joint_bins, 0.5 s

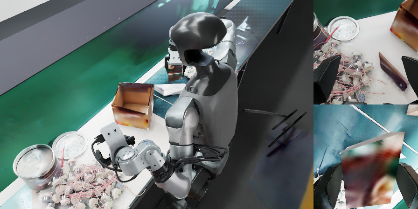R joints -74 -84 62 -9 14 -7 84, 228 -189 140, -16 15 -98, 83 56 -5, 62. L joints 15 38 77 -51 -15 77 -84, 155 285 193, 78 -27 -57, -32 -95 1, 82. Camera -207 530 833, 40 -54 -74, -80 -60 0

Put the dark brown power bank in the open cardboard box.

92 117 148 128 147 127 139 66 128 128 128 128 128 128 128 255
